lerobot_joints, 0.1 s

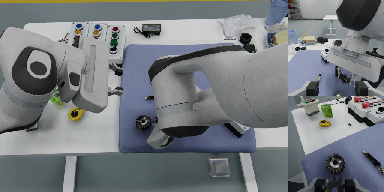R joints 19 18 22 -134 115 174 -89, 416 57 134, 28 49 -82, 86 -51 -1, 26. L joints 100 51 -95 -144 -8 135 142, 453 168 290, 0 -84 -55, -100 0 1, 47. Camera 37 116 901, 52 -2 -86, -3 -100 0
{"right_j1.pos": 19.1, "right_j2.pos": 17.6, "right_j3.pos": 22.2, "right_j4.pos": -133.6, "right_j5.pos": 115.2, "right_j6.pos": 173.7, "right_j7.pos": -89.2, "right_grip.pos": 34, "left_j1.pos": 100.2, "left_j2.pos": 51.0, "left_j3.pos": -95.1, "left_j4.pos": -143.6, "left_j5.pos": -8.3, "left_j6.pos": 135.2, "left_j7.pos": 141.9, "left_grip.pos": 60}

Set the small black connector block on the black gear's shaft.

{"right_j1.pos": 19.3, "right_j2.pos": 18.0, "right_j3.pos": 22.0, "right_j4.pos": -133.2, "right_j5.pos": 115.4, "right_j6.pos": 173.7, "right_j7.pos": -90.2, "right_grip.pos": 0, "left_j1.pos": 100.2, "left_j2.pos": 51.0, "left_j3.pos": -95.1, "left_j4.pos": -143.6, "left_j5.pos": -8.3, "left_j6.pos": 135.1, "left_j7.pos": 141.9, "left_grip.pos": 60}
